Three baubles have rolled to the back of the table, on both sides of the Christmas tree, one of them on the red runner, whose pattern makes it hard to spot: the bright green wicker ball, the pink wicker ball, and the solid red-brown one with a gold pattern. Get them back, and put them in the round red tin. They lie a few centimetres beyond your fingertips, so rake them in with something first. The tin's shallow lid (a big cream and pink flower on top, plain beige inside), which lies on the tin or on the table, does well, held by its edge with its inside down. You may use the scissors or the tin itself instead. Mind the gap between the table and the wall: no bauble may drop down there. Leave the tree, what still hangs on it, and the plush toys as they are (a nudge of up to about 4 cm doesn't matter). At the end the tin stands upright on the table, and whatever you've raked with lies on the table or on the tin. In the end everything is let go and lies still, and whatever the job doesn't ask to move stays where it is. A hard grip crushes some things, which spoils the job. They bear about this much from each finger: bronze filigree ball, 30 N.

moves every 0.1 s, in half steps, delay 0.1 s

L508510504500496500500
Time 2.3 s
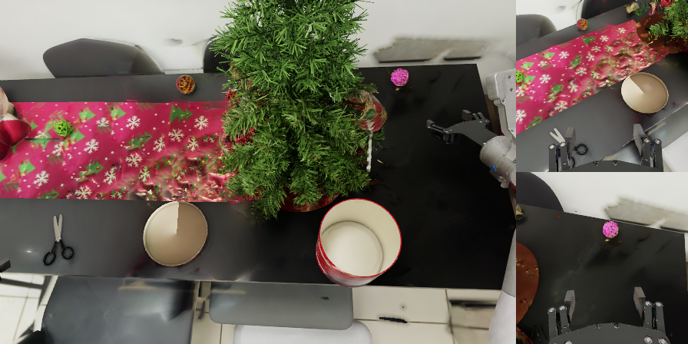C565 R583673351480556581597500524071e579665225 L367644281540559570586501449071e385606170

L516518507502494500500
L537542516504488500500e525552477
L553560525506480500500e537572472
L578574538508478500500
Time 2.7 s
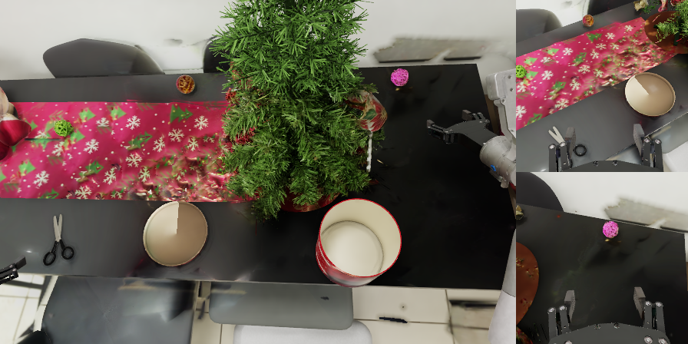C565 R583673351480556581597500524071e579665225 L371651283534559573590503456071e388611167

L590588544506476500500
L600594551502478498500
L599592555500480498500
L601586563498484498500e500564534
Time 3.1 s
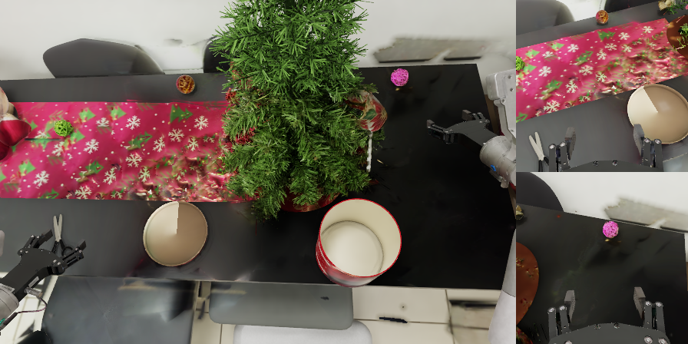C565 R583673351480556581597500524071e579665225 L387669293519557580596506474071e394623165

L603584567498486498500e491570554
L602576577496490498500
L602576579492494498500
L598568585490498498500
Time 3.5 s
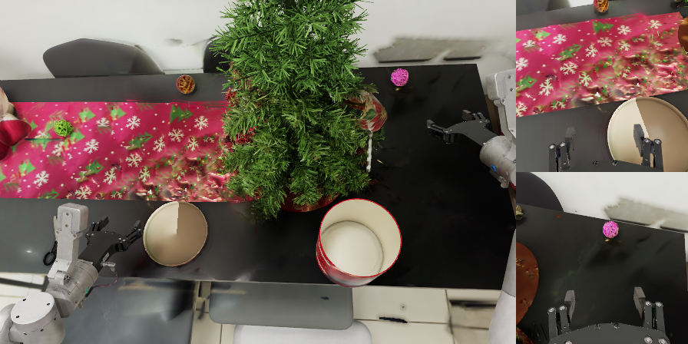C565 R583673351480556581597500524071e579665225 L406687307510560579599505485071e392636176

L596564589490502496500
L582548586490504498500
L570540578490504498500
L549524556494502496500
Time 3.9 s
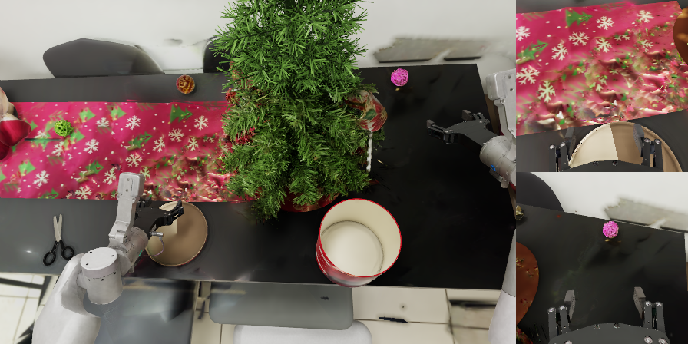C565 R583673351480556581597500524071e579665225 L423700322511567574599502484071e393649197

L530514538496502498500
L511506519
L504500508
hold
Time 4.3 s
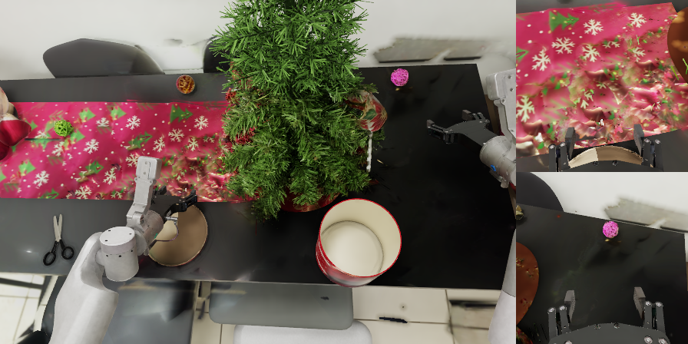C565 R583673351480556581597500524071e579665225 L428702329513568572598500482071e396654206

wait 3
L500516502498500500500
L500530504496498502500
L500542502496498500500
L502548500496500500500
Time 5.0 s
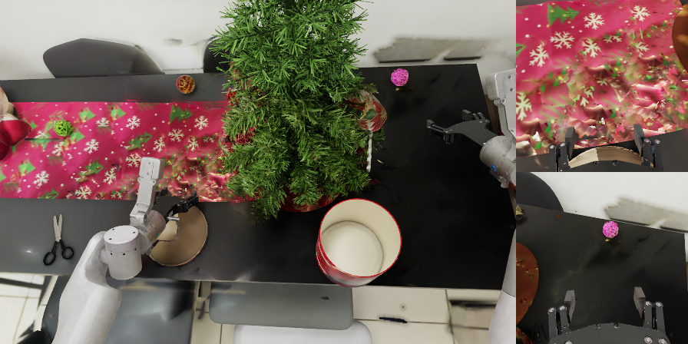C565 R583673351480556581597500524071e579665225 L428707329512570571599500483071e397655207

L499536482
L498518466
L493508448
L491502439
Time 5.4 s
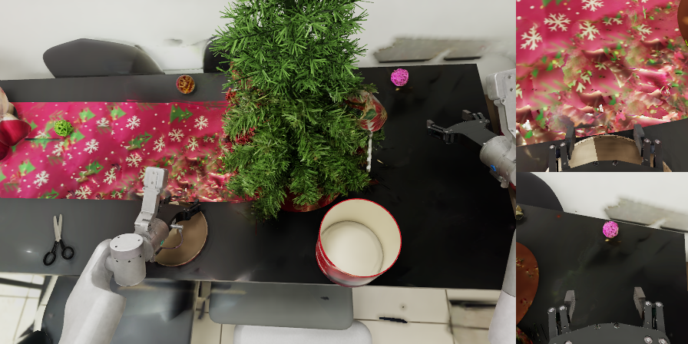C565 R583673351480556581597500524071e579665225 L427713325512571570599500483071e397654204

L489502435
L489502435
L491502445
L494502456
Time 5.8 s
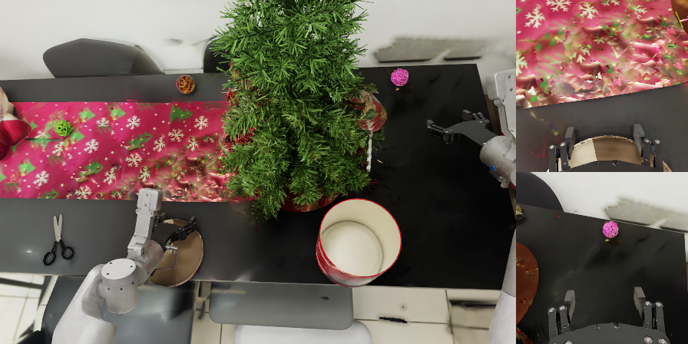C565 R583673351480556581597500524071e579665225 L426713313512571570599500483071e394650193

L497486476
L498470492
L500450498502500504500
L500440496504500506500
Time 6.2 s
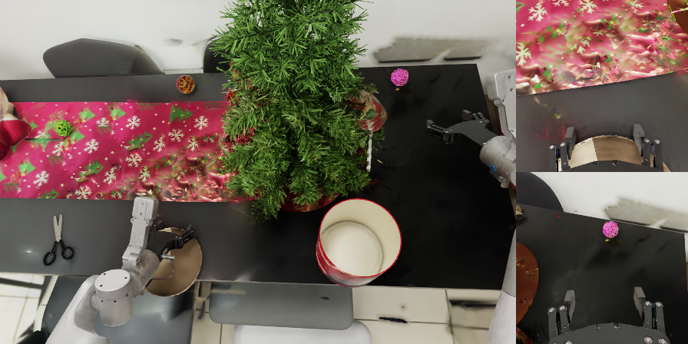C565 R583673351480556581597500524071e579665225 L425709309511571569599501483071e393647189

L505454482507502518500
L504472468510504533500
L515488443514506547500
L517492429519508559500
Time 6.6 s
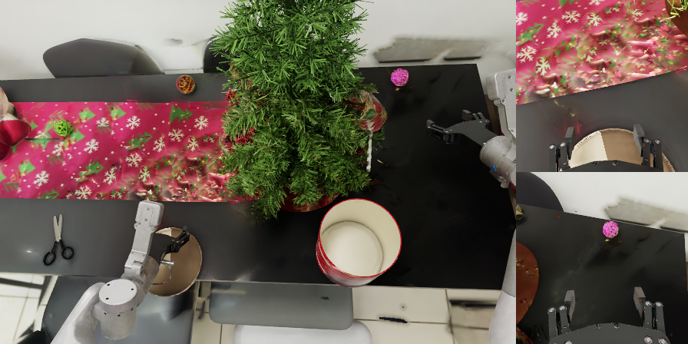C565 R583673351480556581597500524071e579665225 L424701305498567574596521483071e393643185

L527498407519512561500
L527498397519512559500
L526500387519514553500e506464452
L522500379520516549500
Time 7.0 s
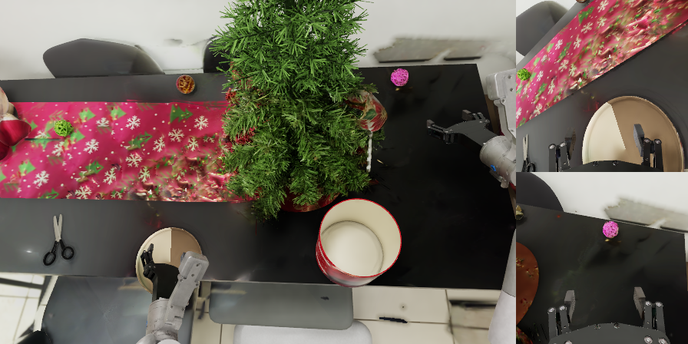C565 R583673351480556581597500524071e579665225 L426697288477546586575565486071e393638177

L512516386518518549500
L505526402518520551500
L494548426517524557489
L487564441517526563489e535528484
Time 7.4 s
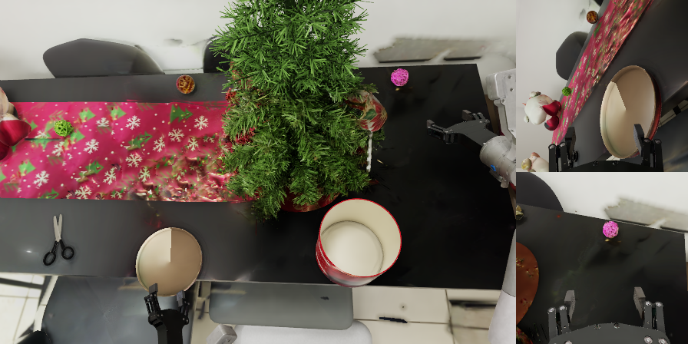C565 R583673351480556581597500524071e579665225 L428700266477519595538592491068e395635171

L482564467515524555484e541536486
L477560481512518545490
L480540495508510532492
L490526498505506520500
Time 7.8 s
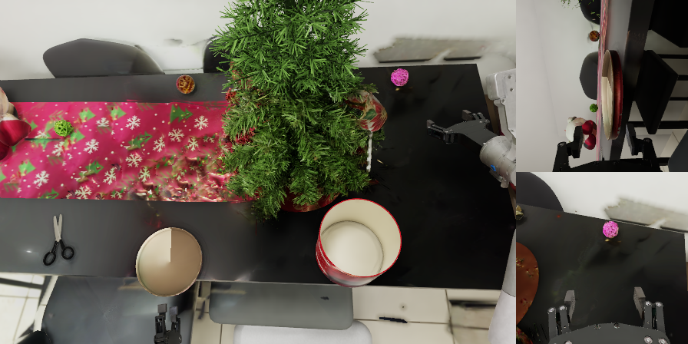C565 R583673351480556581597500524071e579665225 L425710261487504599506600496052e400640170

L498512500502504508500e518508491
L498504500e515500487
L494502498
hold
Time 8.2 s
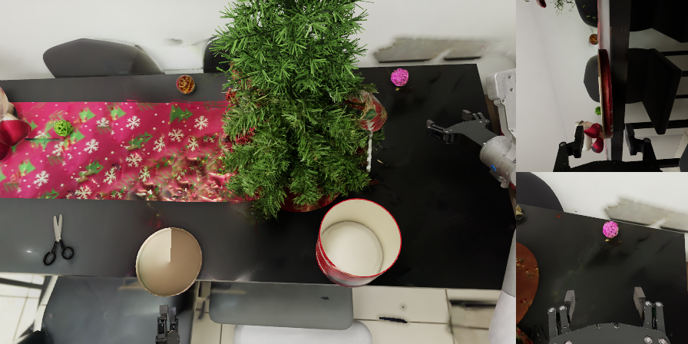C565 R583673351480556581597500524071e579665225 L424713261489502599500600498050e403642170

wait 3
L499502512
L499506524
L496502542502500500492
L493502552502500500492e512518507
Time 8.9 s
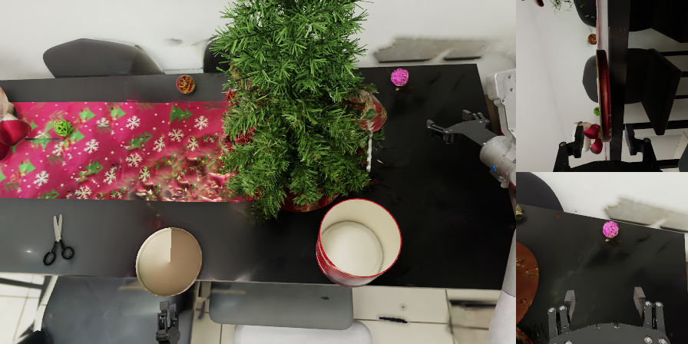C565 R583673351480556581597500524071e579665225 L424714265489503599500600497048e404644170

L494500548502500500492e514514503
L492498536
L497498520500498500460
L500498510500500500460
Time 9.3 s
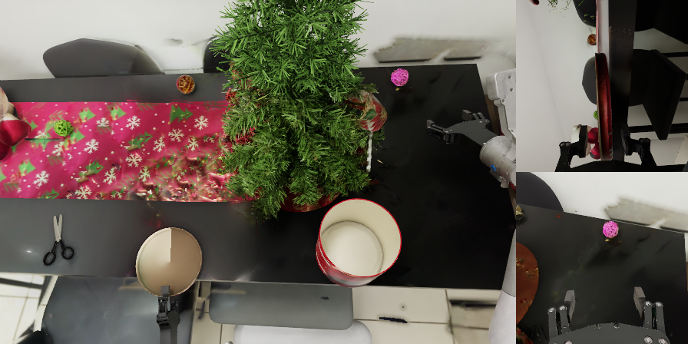C565 R583673351480556581597500524071e579665225 L423714272489502599500600498029e405646172

L500498504500500500471
L498498502500500500485
L498498502500500500486
L498500502500500500485
L500500500
hold
L500486500
L500472500
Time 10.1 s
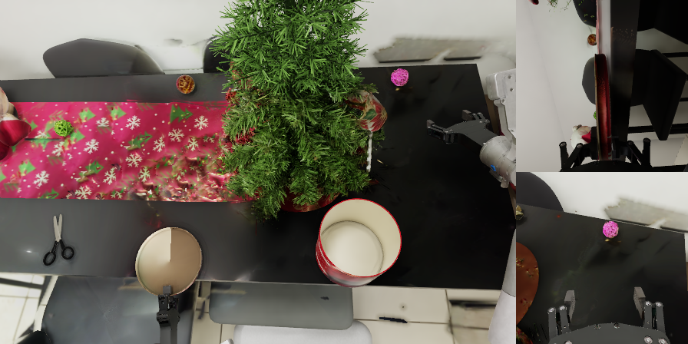C565 R583673351480556581597500524071e579665225 L423713273489503599501600497015e404644171

L498446500
L498426500
L494438504502500494490
L488460507503500488490e491476488
